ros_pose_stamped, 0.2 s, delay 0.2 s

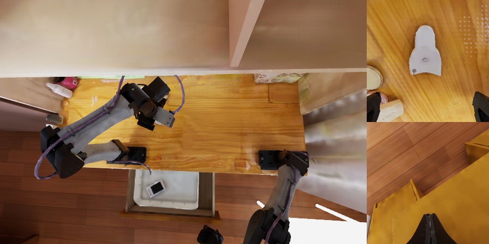R -336 -27 89, 21 24 -95, 46 83 31, 0. L 167 191 300, 0 1 -100, -93 37 0, 85. Camera 6 -8 1037, 18 11 -98, 3 -99 -10
right_pose: {position: {x: -0.3365, y: -0.0274, z: 0.0894}, orientation: {x: 0.252, y: 0.954, z: 0.147, w: 0.069}}
right_gripper: {position: 0.0000}
left_pose: {position: {x: 0.1675, y: 0.1912, z: 0.3000}, orientation: {x: -0.561, y: 0.828, z: 0.005, w: 0.004}}
left_gripper: {position: 0.0852}

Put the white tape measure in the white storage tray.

right_pose: {position: {x: -0.3366, y: -0.0274, z: 0.0894}, orientation: {x: 0.252, y: 0.954, z: 0.147, w: 0.068}}
left_pose: {position: {x: 0.1681, y: 0.1915, z: 0.2818}, orientation: {x: -0.556, y: 0.831, z: 0.002, w: 0.004}}
left_gripper: {position: 0.0856}
